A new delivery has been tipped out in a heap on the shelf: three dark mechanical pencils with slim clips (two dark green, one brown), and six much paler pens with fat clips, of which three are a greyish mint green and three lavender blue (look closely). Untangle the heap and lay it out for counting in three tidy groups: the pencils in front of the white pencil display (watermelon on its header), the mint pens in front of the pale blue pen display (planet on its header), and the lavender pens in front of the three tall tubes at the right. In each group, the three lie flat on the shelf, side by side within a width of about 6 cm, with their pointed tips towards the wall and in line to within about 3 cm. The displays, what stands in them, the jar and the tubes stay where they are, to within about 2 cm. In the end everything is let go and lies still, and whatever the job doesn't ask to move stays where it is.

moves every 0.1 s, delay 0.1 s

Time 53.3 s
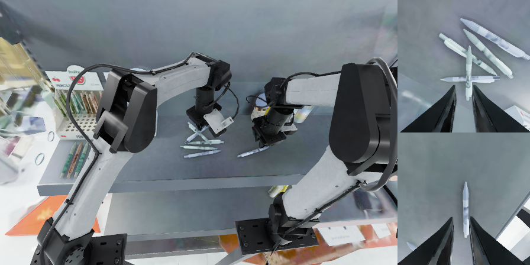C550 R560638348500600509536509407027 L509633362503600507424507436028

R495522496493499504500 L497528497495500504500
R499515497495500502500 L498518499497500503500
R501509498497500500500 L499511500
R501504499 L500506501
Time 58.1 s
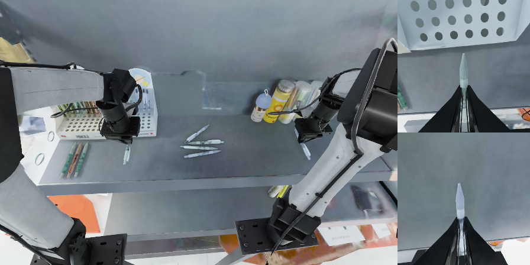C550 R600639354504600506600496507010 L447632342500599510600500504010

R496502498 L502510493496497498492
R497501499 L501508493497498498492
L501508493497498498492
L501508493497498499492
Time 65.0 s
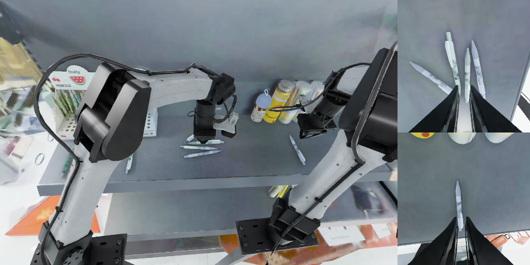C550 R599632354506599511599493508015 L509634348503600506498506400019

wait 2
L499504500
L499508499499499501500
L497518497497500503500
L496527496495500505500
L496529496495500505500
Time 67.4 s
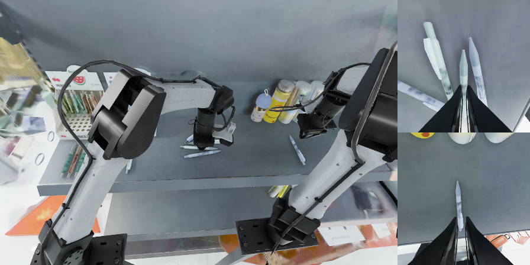C550 R599632354506599511599493508015 L508644347497600499497499400009

L499501499500500501492
L499501499500500501492
L501489501502499498492
L503477503504499496492
R493492500502495499513 L502470502505500496492
R486483501503490498513 L501463502505500495492
R465482501503480499506 L493454505507493494492
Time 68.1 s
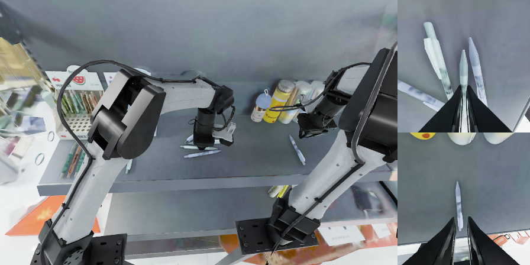C550 R599630354507599513599492509024 L508643347498600500497500400009

R445488501502472501500 L484450508508486493492
R430496499499465502500 L463453505508475494492
R425499497498462502500 L445458505509465495492
R423500496498459501500 L429465501507454496492
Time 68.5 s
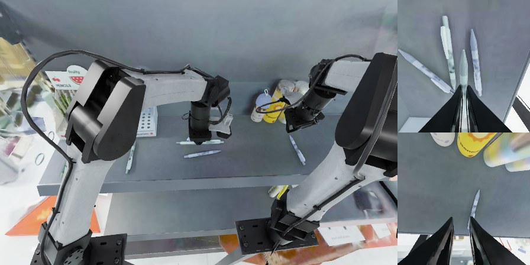C550 R582624356504598518593490536027 L503634346502600505510504401009

R424501496498458500500 L422471498506446496492
R424503496499458500500 L419477496506441495492
R425505496500458500500 L418481495506438494492
R424507500500458499500 L421485493505436492492
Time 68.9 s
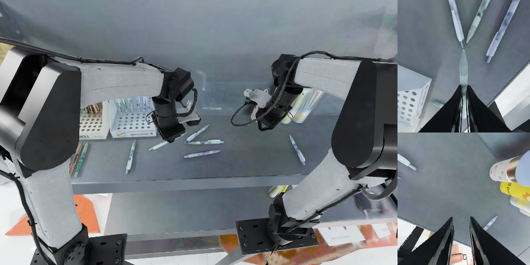C550 R557622356498598518568488573027 L478629344502600508558505419009

R423509504499458499500 L424487491504435491492
R423509506500459499500 L429490492503437491492
R423508507501460499500 L433493493503440492492
R427507505502463500500 L450506494499452495492
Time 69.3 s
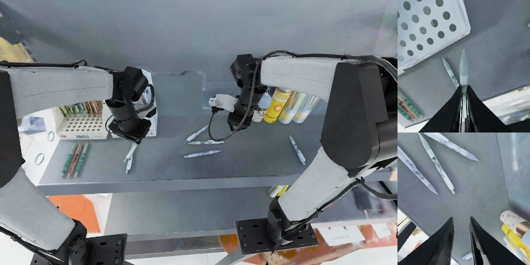C550 R531623355493598516529487595027 L452628340502599511596502472009

R432508505502466500500 L463518494495463497492
R448515505499474499500 L484518496495480498492
R461522505497480499500 L496517496494492499492
R483529501495490497500 L501508497497497500492
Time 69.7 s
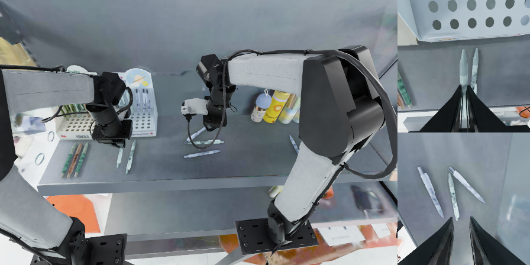C550 R512625356489598514497485599027 L442633339501600507600499505010

R497532496494496495500 L500502499
R501525496495499496500 L499498500
R501520496496499497500 L499498500
R500517496497499497500 L498498500
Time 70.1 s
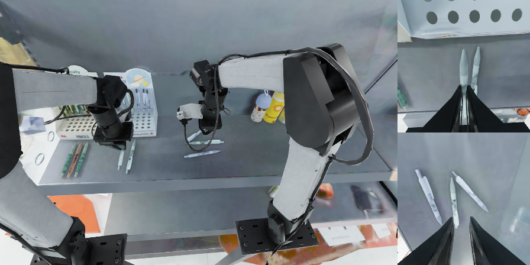C550 R510630356491599511492488599027 L442635338501600505600499506010

R500516496497498497500 L499498500
R500516495497498497500 L499498500
R500516496497499498500 L499498500
R501514495497499498500 L499498500
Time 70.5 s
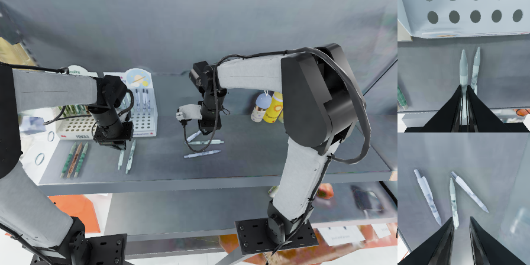C550 R510631356492599511492489599027 L442635338501600505600499508010

R501508497 L499498500
R500503499 L499498500
hold
hold
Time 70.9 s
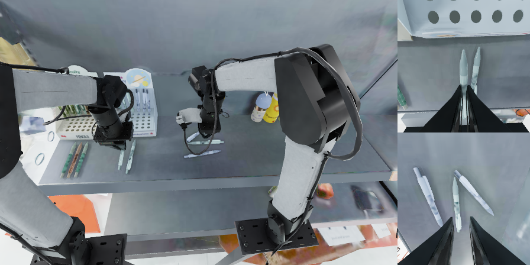C550 R510634355493599509491491599027 L442635338501600505600499508010

hold
R500505499499500499500 L499502500500501500492
R500509499498500499500 L499505500499501500492
R501518498496500498500 L496511500497500500492
R501524497494500497500 L493517502496498501492
R502524496494500497500 L493521500494499501492
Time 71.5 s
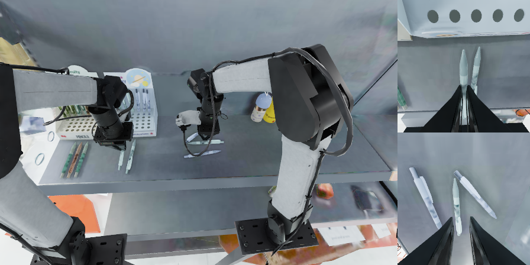C550 R510638355495600506491494599027 L442636338501600505600499508010

R501521496495500497500 L494522499494499501492
R500512498497500499500 L498516500496500500492
R500507499 L502512499497502500492
R500503500 L501510499497502500492
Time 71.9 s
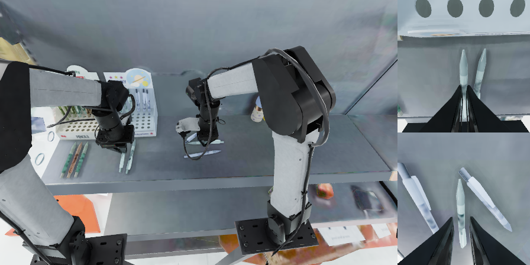C550 R510645353498600500490499600027 L441640338501600502600499509010

L500509499497501500492
L500508499
L500507499
L499507499
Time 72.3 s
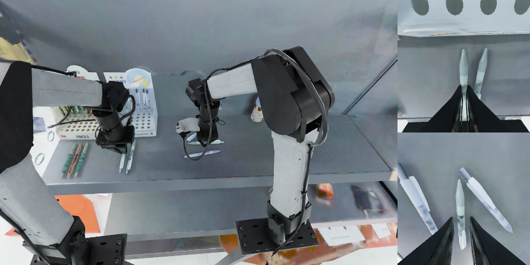C550 R510645354498600500490499600027 L441641338501600501600499509010

L499507500
L499506500
L500503501
hold
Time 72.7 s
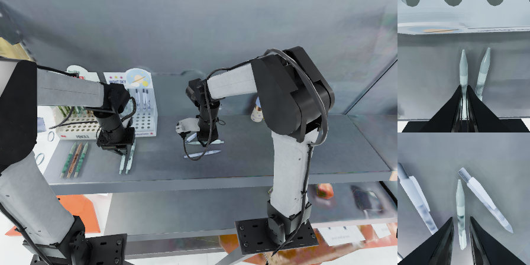C550 R510645353498600500490499600027 L441642338500600499600500509010

hold
hold
R500500500499500500472 L500499501501500500514
R500500500499500500472 L500499501501500500506
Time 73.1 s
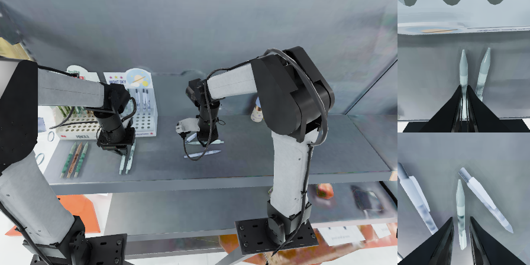C550 R510645353498600500490500600018 L441643338500600499600500508010

R499499500500500500492
R499499500500500500491
R499499500500500500491
hold
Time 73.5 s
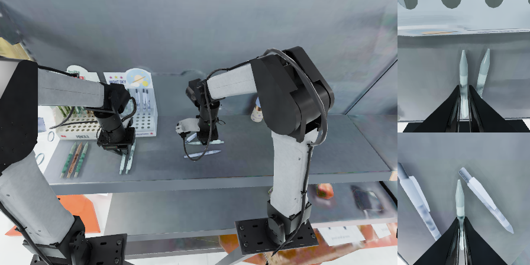C550 R510645353499600500490500600010 L441643338500600499600500508015

hold
R498489503503500502491 L500491503503500500500
R497480506505500504491 L500482505506500500500
R497473505506500504491 L500476505508500499500
R497467504507500505491 L500471503508500499500
R490454509510503507491 L494469499508499499500
R483446513512506508491 L487469497508498499500
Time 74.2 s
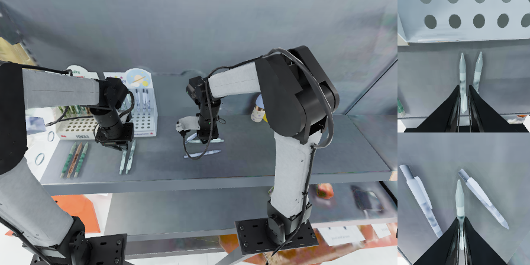C550 R510642354497600502490498600010 L442637340501600506600498508015

R470456507508517507491 L473469492507499500500
R457468499503527506491 L462471486505499501500
R443476490499541506491 L449477480503501502540
R434480488497552507491 L442480477502502502540
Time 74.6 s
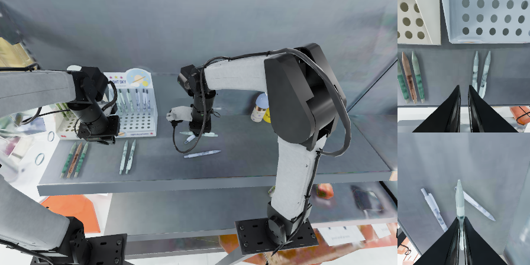C550 R501632353493600507505494600010 L432627338500599514599498512026

R430486486495561507491 L436478480504503502534
R430488485495566507491 L435475485506505503516
R430489486494570507491 L436483484503506502507
R430489486494572507491 L437491483501507500500
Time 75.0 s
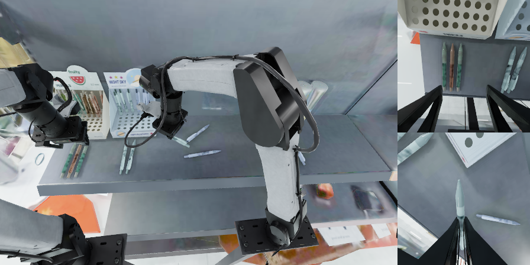C550 R477629347492600505553500585010 L408622330496599516599501517069

R435493488495569507491 L441490486501507500500
R439495489495566506491 L445491487501508500500
R455502493496553504491 L466495490501509498500
R466507498497542502491 L484500493500510497500
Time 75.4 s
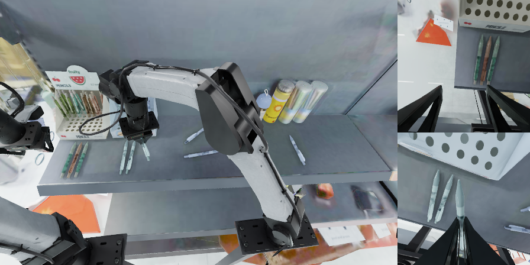C550 R456630341491600504592507538010 L388620323496599515599502517069

R486514499498527499491 L497501498501509497500
R497518499498517497491 L500499502501506498500
R501510499500509498491 L501497503501503498500
R501504500501505499491 L502497503501501498500
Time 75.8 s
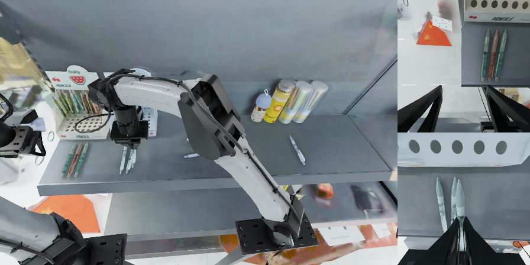C550 R452635339494600501599506512010 L385621321497599515600501510069

R501501500501503499491 L501497503
L501497503
L500497503
L499497503
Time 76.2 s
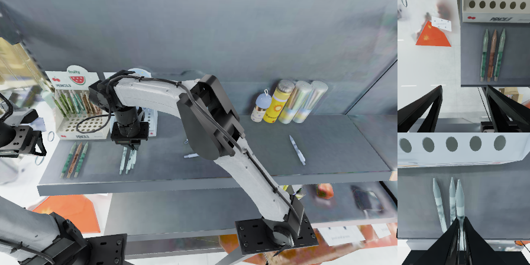C550 R452636339494600501599506509010 L386621322498599515600500509069

L499498502
hold
hold
hold
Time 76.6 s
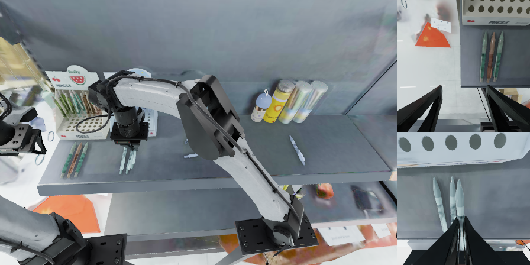C550 R452636339494600501600506508010 L385621323499599516600500509069

R501500502
hold
hold
hold
